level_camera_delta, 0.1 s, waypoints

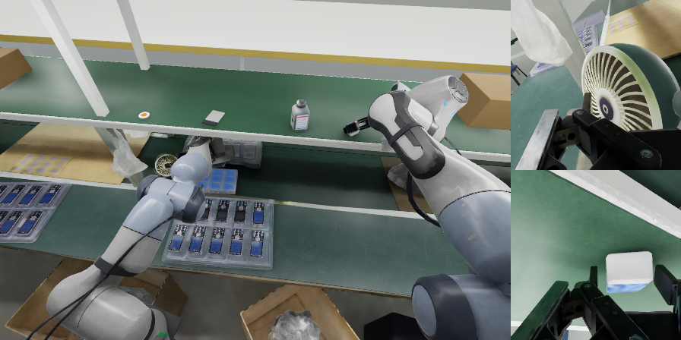R 360 528 681, -29 77 57, -89 0 -45, 60. L -434 881 834, -98 17 -7, -1 34 94, 80. Camera 987, 1 75 67, 100 -2 0

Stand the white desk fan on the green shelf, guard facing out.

R499500499500501499499 L504499504501501501499
